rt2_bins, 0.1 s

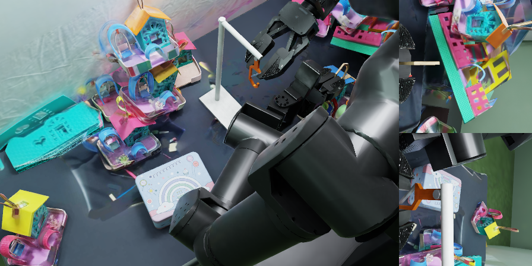R 309 -38 270, 6 86 -50, 99 -9 -4, 24. L 197 -223 162, -4 -95 -30, -100 3 3, 3. Camera -22 469 1084, 33 -33 -89, -70 -71 0

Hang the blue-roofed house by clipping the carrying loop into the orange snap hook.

0 128 128 128 128 128 128 203 128 128 130 128 128 128 255
